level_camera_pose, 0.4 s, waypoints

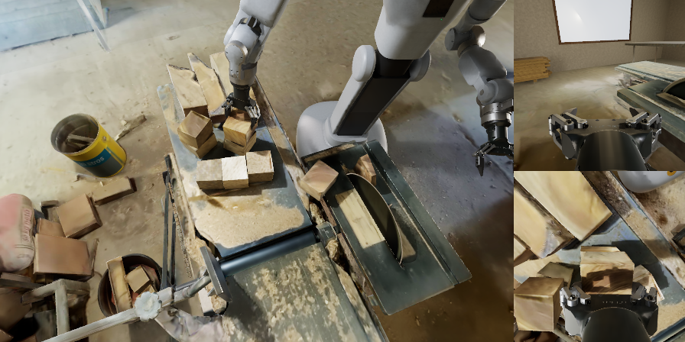R -56 778 571, -7 98 -16, 91 0 -41, 84. L 774 804 381, -13 27 -95, -99 3 14, 102. Camera 918, 0 89 45, 100 0 0
R486695393493598484591500459084 L694701345487527405401503514102

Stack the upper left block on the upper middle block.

R484698394493598484590499457068
